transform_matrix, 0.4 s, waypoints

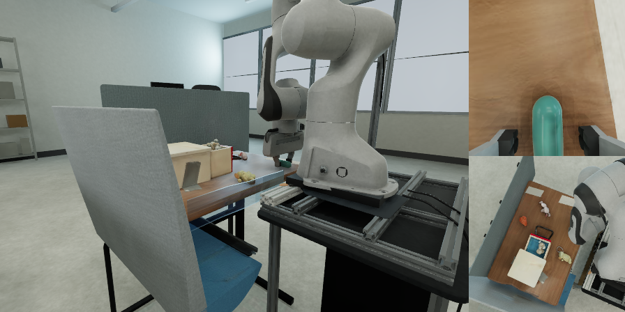R 222 -158 19, -1 -1 -100, -5 -100 1, 54. Camera -238 576 229, 68 -70 -22, -72 -70 0
matrix: 0.999 -0.049 -0.008 0.222 -0.049 -0.999 -0.010 -0.158 -0.007 0.011 -1.000 0.019; gripper: 0.054

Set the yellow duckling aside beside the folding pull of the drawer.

matrix: 0.999 -0.044 -0.004 0.227 -0.044 -0.999 0.000 -0.151 -0.004 0.001 -1.000 0.019; gripper: 0.053
